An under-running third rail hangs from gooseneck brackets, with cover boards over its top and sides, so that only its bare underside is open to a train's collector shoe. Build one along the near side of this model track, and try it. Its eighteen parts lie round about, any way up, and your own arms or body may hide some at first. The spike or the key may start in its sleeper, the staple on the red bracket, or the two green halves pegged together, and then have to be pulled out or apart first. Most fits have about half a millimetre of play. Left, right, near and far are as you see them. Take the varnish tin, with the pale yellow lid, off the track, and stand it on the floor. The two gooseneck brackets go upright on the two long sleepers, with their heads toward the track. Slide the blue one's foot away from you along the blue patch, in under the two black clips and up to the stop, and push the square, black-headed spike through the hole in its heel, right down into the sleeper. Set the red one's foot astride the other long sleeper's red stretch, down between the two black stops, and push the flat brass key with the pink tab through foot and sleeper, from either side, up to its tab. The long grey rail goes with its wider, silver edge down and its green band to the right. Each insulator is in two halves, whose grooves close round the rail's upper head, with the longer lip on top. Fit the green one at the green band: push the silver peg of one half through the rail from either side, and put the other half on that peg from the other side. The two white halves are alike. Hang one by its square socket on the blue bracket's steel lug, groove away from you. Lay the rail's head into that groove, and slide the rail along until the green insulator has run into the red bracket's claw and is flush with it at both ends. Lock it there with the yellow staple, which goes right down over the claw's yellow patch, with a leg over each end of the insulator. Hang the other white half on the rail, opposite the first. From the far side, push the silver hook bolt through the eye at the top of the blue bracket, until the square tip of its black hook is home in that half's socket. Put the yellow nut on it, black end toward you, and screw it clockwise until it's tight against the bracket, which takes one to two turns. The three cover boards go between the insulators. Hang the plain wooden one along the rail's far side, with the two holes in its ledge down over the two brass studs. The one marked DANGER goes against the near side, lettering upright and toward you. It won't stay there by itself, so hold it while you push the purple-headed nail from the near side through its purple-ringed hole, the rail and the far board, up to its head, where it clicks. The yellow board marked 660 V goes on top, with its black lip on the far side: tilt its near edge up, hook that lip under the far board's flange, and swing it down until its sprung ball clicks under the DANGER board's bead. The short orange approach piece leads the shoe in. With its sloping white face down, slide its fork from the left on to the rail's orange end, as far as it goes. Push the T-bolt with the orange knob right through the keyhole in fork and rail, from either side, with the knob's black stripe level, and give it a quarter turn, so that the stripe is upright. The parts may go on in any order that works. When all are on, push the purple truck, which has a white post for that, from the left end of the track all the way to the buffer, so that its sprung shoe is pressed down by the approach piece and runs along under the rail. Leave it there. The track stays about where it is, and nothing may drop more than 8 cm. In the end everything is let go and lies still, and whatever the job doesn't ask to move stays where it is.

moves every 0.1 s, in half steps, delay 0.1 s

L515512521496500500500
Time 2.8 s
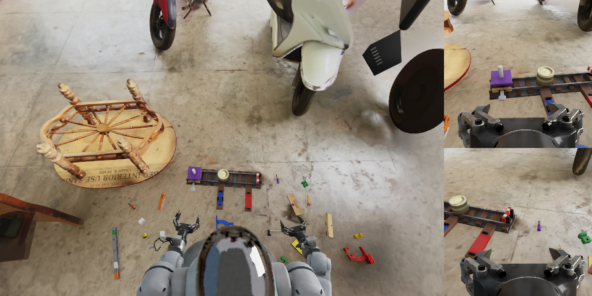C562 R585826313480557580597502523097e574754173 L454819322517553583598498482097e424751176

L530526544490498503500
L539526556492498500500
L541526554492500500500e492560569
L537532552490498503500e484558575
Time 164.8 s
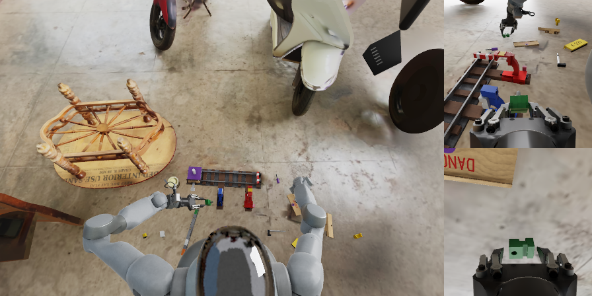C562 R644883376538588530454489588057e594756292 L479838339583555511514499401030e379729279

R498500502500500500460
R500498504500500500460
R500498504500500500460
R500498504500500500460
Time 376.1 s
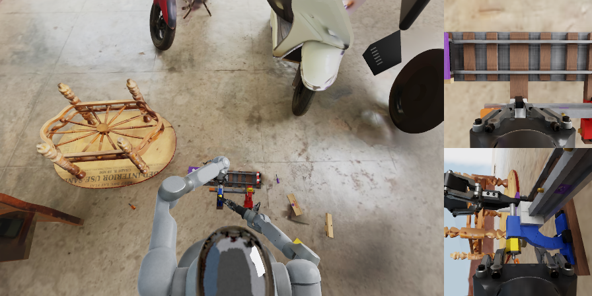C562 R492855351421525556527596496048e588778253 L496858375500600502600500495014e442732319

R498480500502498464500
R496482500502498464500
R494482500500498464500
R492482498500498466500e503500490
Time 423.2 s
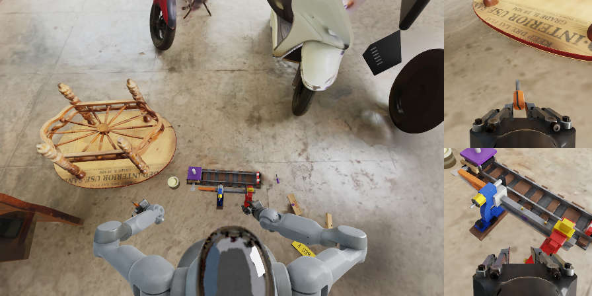C562 R527849337466581548582501557035e625744268 L360871346442573537566516573019e383741274

L544496500507506486490e482494471
L560496501511508481490
L570496502511512479490
L572496502511512477490
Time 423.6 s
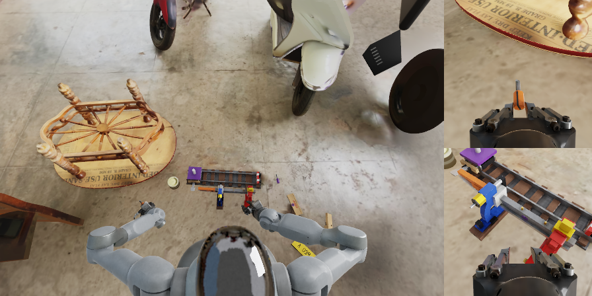C562 R527849337466581548582501557035e625744268 L372871346454576545572503569019e379738269

L570494500511512475490
L562494501509510480490
L564494501509510480490
L572494502513512477490e490500468
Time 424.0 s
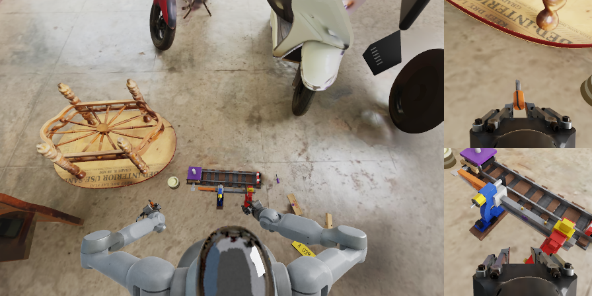C562 R527849337466581548582501557035e625744268 L386871347471579554577486563019e376736265

L558494499511510479490e492502468
L558496499509510480490
L564492507511512477490
L558496501509510480490
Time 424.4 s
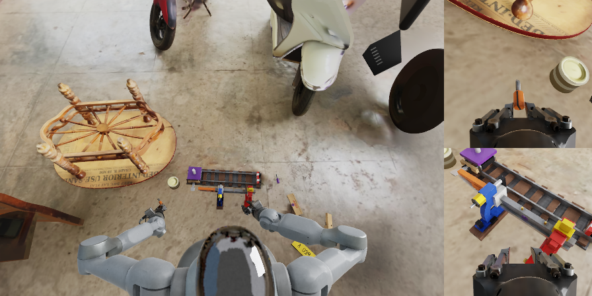C562 R527849337466581548582501557035e625744268 L401870348489578562578468554019e375737261

L556496499511510479490
L564494501513512477490
L552496499509510481490
L554496501509510481490
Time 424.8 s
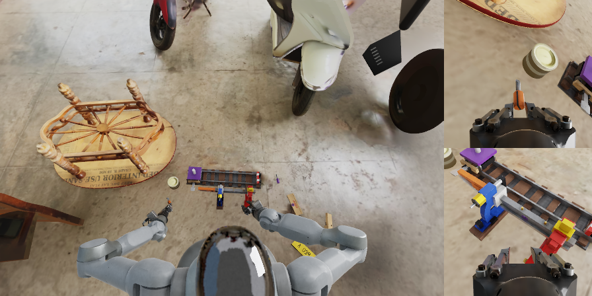C562 R527849337466581548582501557035e625744268 L413869348506573568576453545019e375738258

L564494505511512477490e507522480
L556500501509510480490e509524480
L550498503511508481490
L558496505513510479490
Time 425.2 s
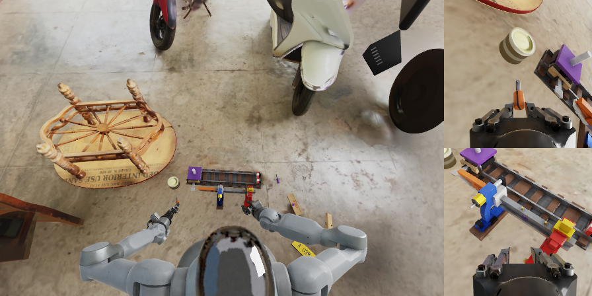C562 R527849337466581548582501557035e625744268 L427868349523565572570438534019e377742256

L556498499509510481490
L554500501509510481490
L560496505511512477490
L554500501509510480490
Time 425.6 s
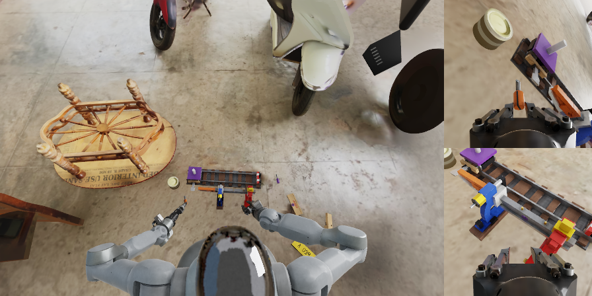C562 R527849337466581548582501557035e625744268 L442867349540555574561424523019e381748256

L550500503509508481490
L560498503511510479490e534542492
L560498503511510481490e536542492
L552500503509508481490
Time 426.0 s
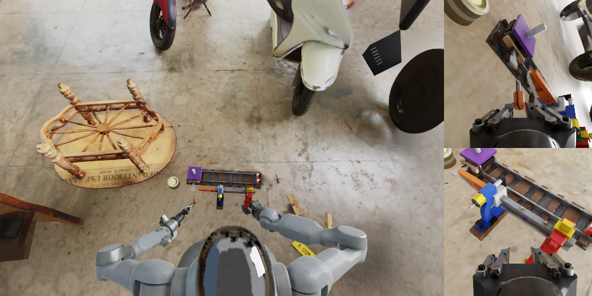C562 R527849337466581548582501557035e625744268 L455866349553542574550415513019e387755256

L558498505511510481490
L560500503511510481490
L556500505509510481490
L546502506507508486490
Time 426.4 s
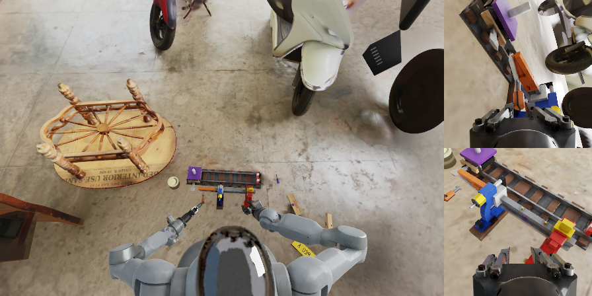C562 R527849337466581548582501557035e625744268 L469865349564528572537407504019e396763257

L538502506507506490490
L534502502508506492490e540528502
L526502501506506494490e534522500
L508502504
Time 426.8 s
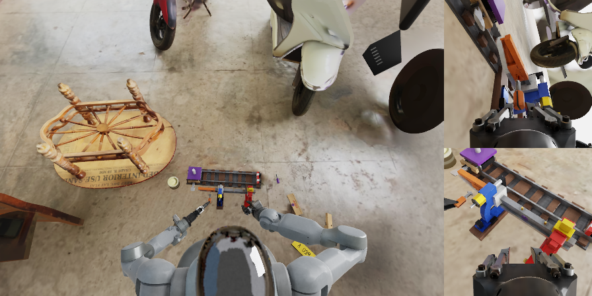C562 R527849337466581548582501557035e625744268 L478864350569519570529404497018e404769259

L500506508500500498490
L503506514
L507504518502500498490
L505504516
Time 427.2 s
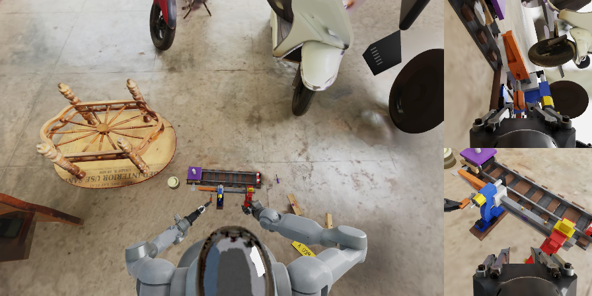C562 R527849337466581548582501557035e625744268 L479866352570518569527404497018e408771260

L503506514502502500490
L503506514
L503504512502500500490
L502504504
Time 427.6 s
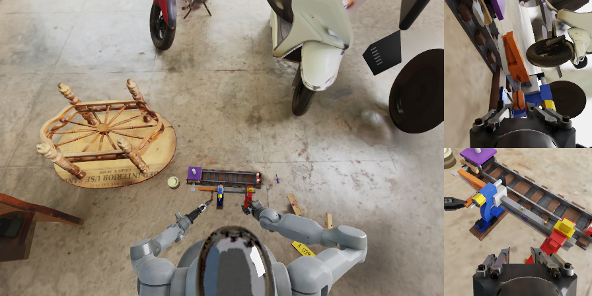C562 R527849337466581548582501557035e625744268 L481866354570517569526404496018e412772262

hold
hold
hold
hold
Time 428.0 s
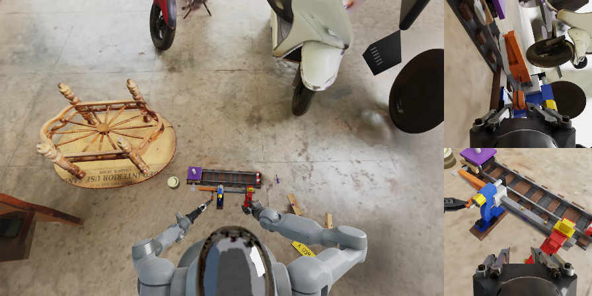C562 R527849337466581548582501557035e625744268 L481867354570517569526404496018e413773262

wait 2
L498498502500500498490
L496496504500500496490
L498496504500500494490
L498496506
L496498504
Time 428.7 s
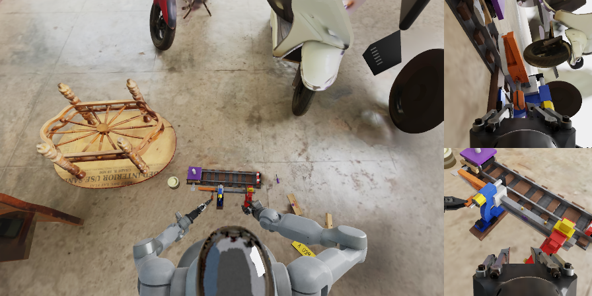C562 R527849337466581548582501557035e625744268 L481866354571514569523403496018e414773263

L496498504
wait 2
L496498502
L494498504498502504490
L496498506
L500496506
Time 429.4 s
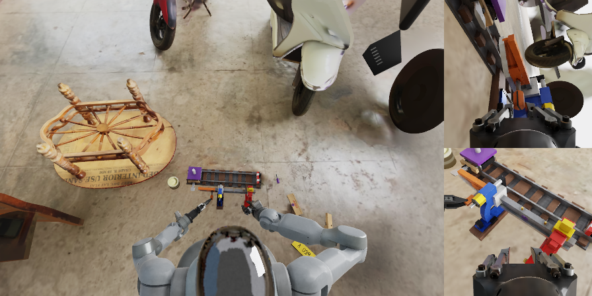C562 R527849337466581548582501557035e625744268 L479866356571516568526403497018e413773263

L504498504
L504498508
L502498508
L500498508
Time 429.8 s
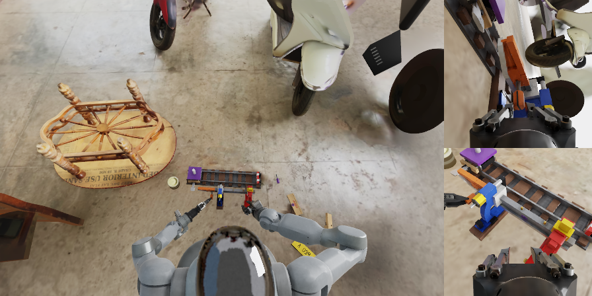C562 R527849337466581548582501557035e625744268 L480866357571516568525403497018e413772264

L500498506
L502498508
L502498508
L503498510
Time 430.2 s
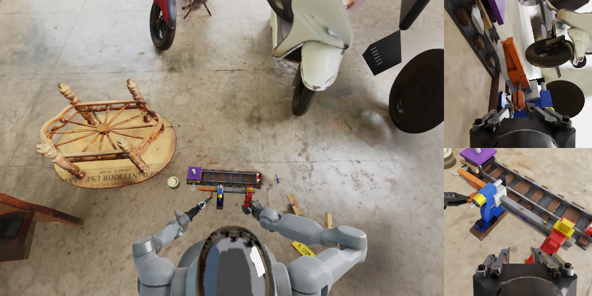C562 R527849337466581548582501557035e625744268 L480866358571517568525403497018e413772265

L502498508
L500498508
L500498508
L501498510
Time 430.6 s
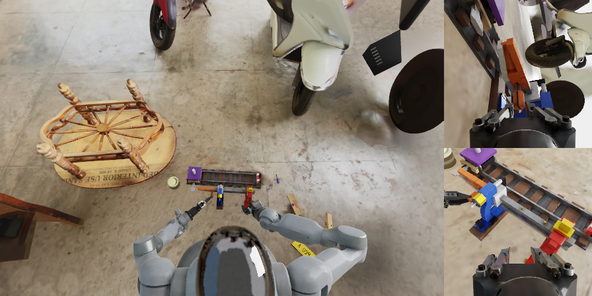C562 R527849337466581548582501557035e625744268 L480866359571517568525403497018e414772266

L501498512
L501498514
L501498514
L503498512
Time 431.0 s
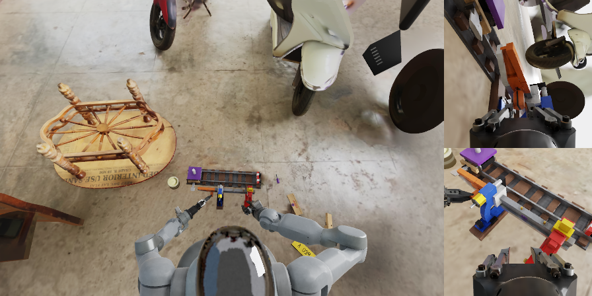C562 R527849337466581548582501557035e625744268 L480866361571516568525403497018e416773267

L503496510
L502496508
L502496504
L502498504
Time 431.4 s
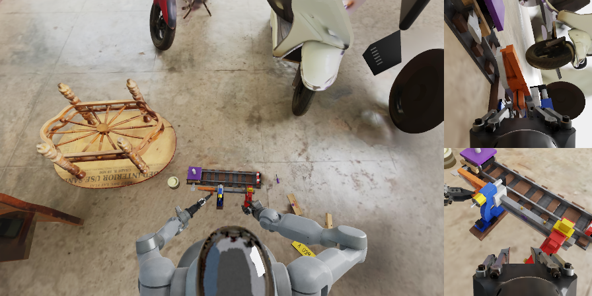C562 R527849337466581548582501557035e625744268 L480866362571517568525403497018e416773268

L502498502
L502496502
L502496502
L502496502
hold
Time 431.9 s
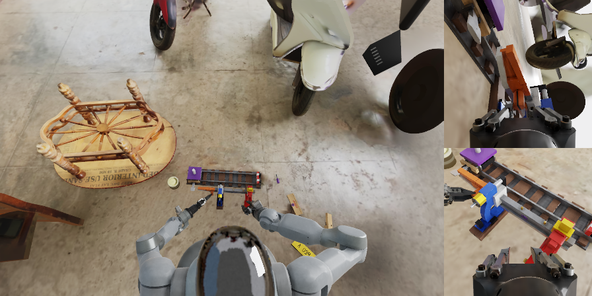C562 R527849337466581548582501557035e625744268 L480865362571516568525403497018e414771267

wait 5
L500500502501500516490
L500500500502500532490
L504494498504500536490
L504496498504500538490
L504496498502500538490
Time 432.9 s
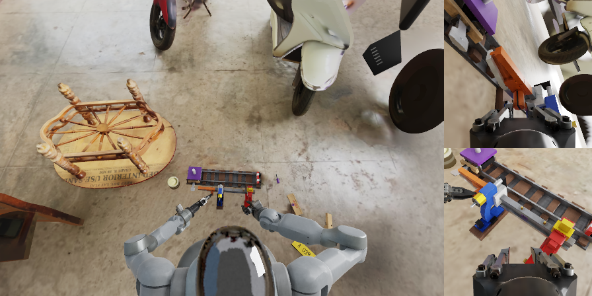C562 R527849337466581548582501557035e625744268 L480866363565533569550413495018e403766266

L504496498502500538490
L504496498504500538490e472480497
L504496498504500538490e480484499
L502496498502498538490
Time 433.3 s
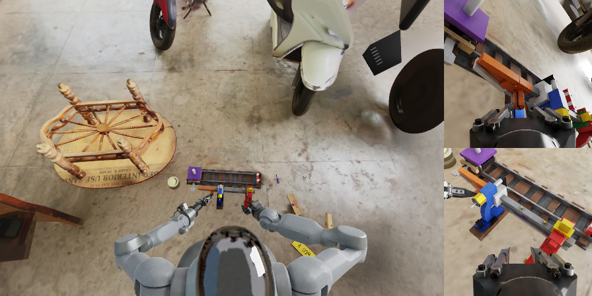C562 R527849337466581548582501557035e625744268 L480866363552548570572431493018e397761266

L502496498502500538490
L504496498502500538490
L504498498504500538490
L504498498504500538490
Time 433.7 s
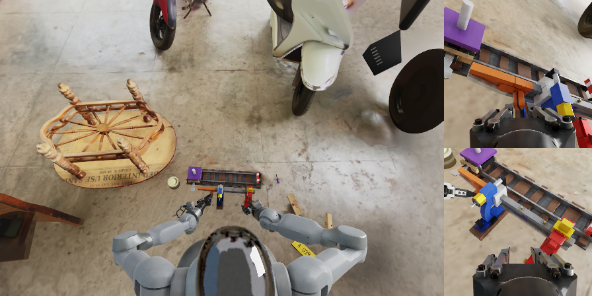C562 R527849337466581548582501557035e625744268 L480865363536560571589455493018e397759270

L504500498504500540490
L504500500502500540490e529514515
L504500500502500538490e533518512
L504498500504500538490
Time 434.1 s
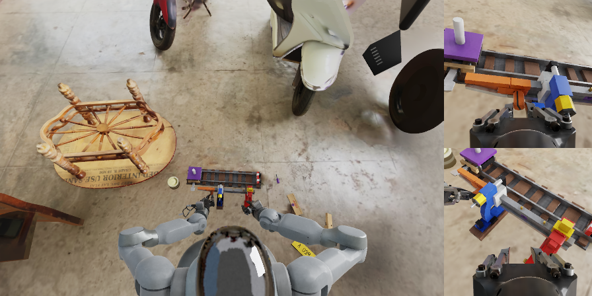C562 R527849337466581548582501557035e625744268 L481865362517567573598483493018e402761274

L502500498504500538490
L502500500502500538490
L502502502502500540490
L502500502503502524490
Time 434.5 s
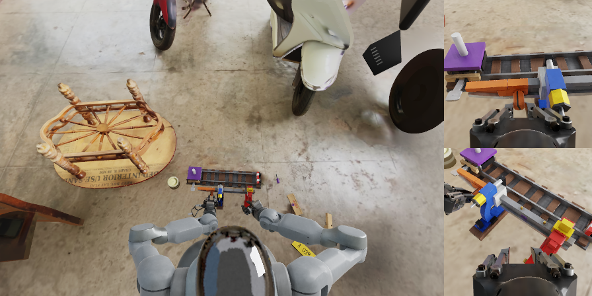C562 R527849337466581548582501557035e625744268 L481865362498567574599512493018e410764278

L502502502502502508490
L496502502
hold
hold
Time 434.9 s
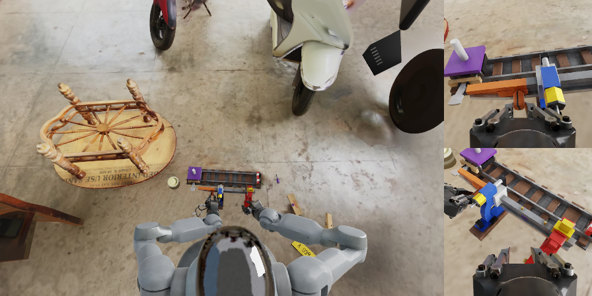C562 R527849337466581548582501557035e625744268 L482865362496567574599514492019e413765280

hold
L498500500500500500514
L498500500500500500508
L498500500500500500506
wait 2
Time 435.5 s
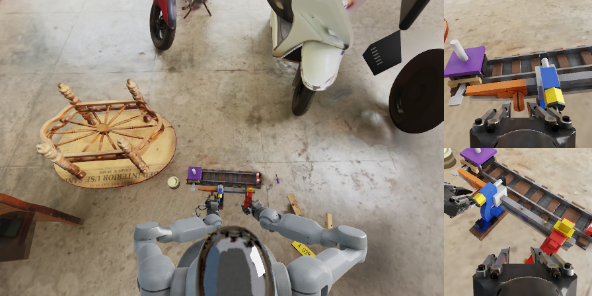C562 R527849337466581548582501557035e625744268 L482865362496567575599514492026e413765280

hold
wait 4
R520488495504512498515 L501480478
R540478490506522498515 L504460456
R543474482504524498510 L511452441
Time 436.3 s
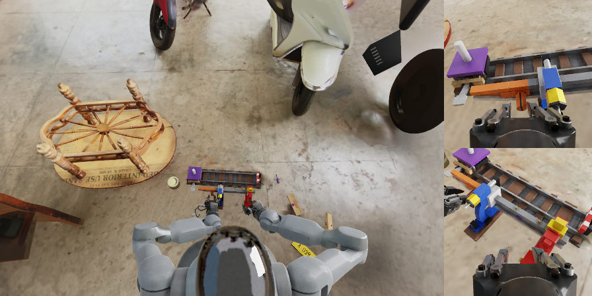C562 R531847337471580553587499550047e626743266 L481861359495566575599515493026e411765279

R526482491504514498500 L512472461
R531484488506520500500 L507492486
R555484485508532498500
R539490484504522498500
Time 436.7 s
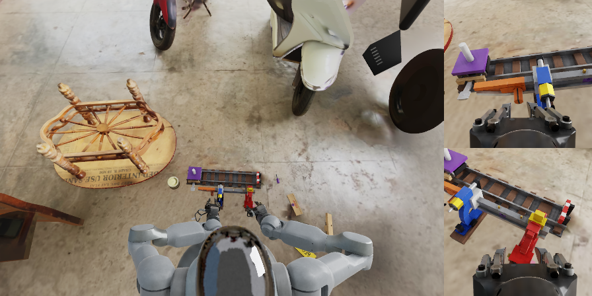C562 R541844335483578560594495533049e629743261 L482857354497567575599514492026e408764277

R537492488504522498500
R557492487508534496500
R567498476508538496500e500518460
R563500477508536496500e496520460
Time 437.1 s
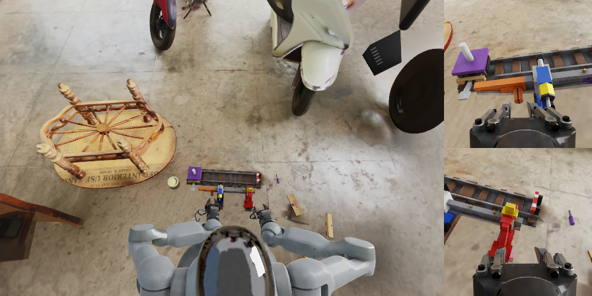C562 R552843332500575566599490512049e629744255 L482857354497567575599514492026e408764277

R563500485508538496500
R561502485510538497500
R563510483508538496500
R567514480508538494500
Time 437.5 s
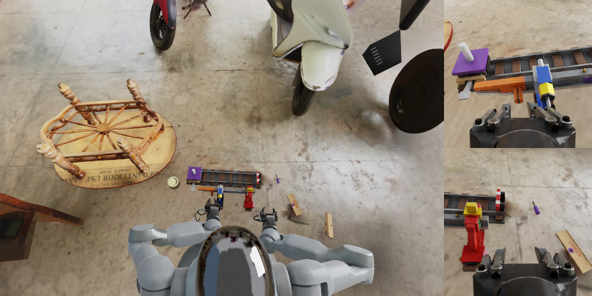C562 R566844330521571568598486483049e627748249 L482857354497567575599514492026e408764277

R563514483510538495500e480532471
R565518481508536496500e478532465
R538512490504522498500
R540510494506524498500
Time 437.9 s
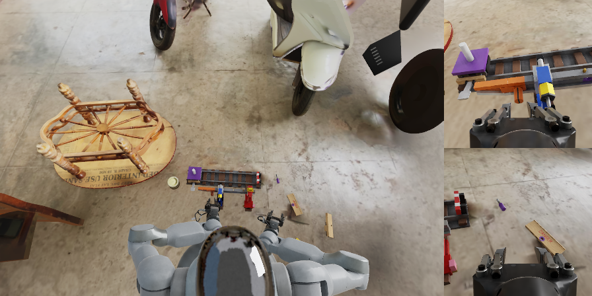C562 R579847327539566564591485461049e624753245 L482857354496567575599514492026e408764277

R555516487508532496500
R541516488506522496500
R540518490506522498500e479526473
R555522485508532498500e470534466
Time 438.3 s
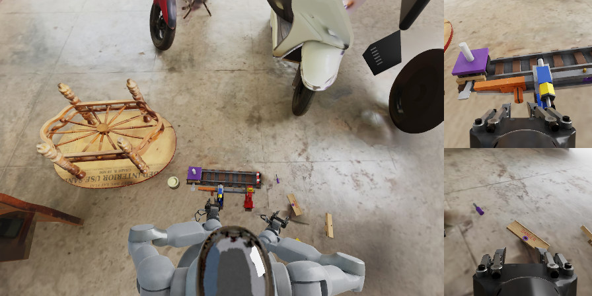C562 R588849325551562559582485445049e621757243 L482857354496567575599514492026e408764277

R543518488506526498500
R542518492506524496500
R555524485506532496500
R541520488504524496500e471528474
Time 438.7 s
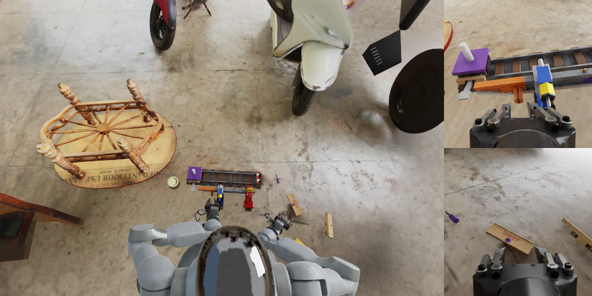C562 R600854323565558549568486428049e616762238 L482857354496567575599514492026e408764277

R541520488506524498500e462532466
R553530481508532498500
R544520490506524496500
R542522490504524496500e459530482
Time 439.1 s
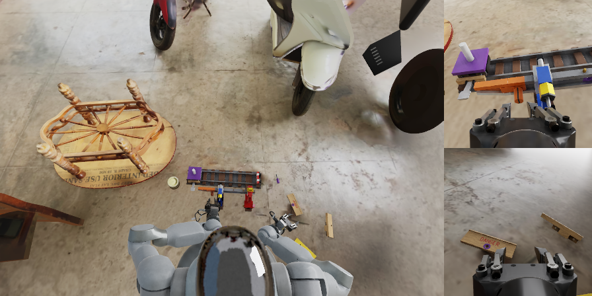C562 R609858320574555539554487417049e609768235 L482857354496567575599514492026e408764277

R551528487508532496500e445538477
R541526484504526498500
R541524484504526498500
R553530483508532498500e444532493
